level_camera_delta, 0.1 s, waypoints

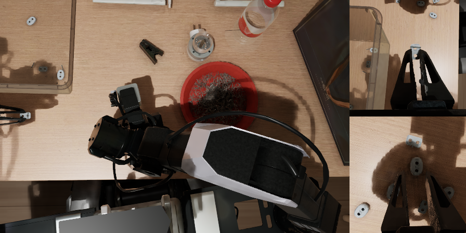R -22 828 91, -13 89 44, 96 0 26, 22. L -220 673 76, 72 69 7, 8 2 -100, 8. Camera 850, 8 99 11, 100 -8 0

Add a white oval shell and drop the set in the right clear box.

R500503503500500500501 L496498500499500500495
